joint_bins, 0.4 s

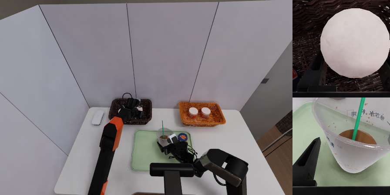R joints 47 114 -34 -62 -16 4, 342 -23 72, 80 50 -34, 52 -85 -1, 96. L joints -17 141 -119 24 0 0, 574 162 33, 62 -18 -77, -29 -96 0, 60. Camera -76 57 858, 70 4 -71, 4 -100 -2

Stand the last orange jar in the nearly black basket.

128 128 128 128 128 128 254 129 128 129 127 127 128 192
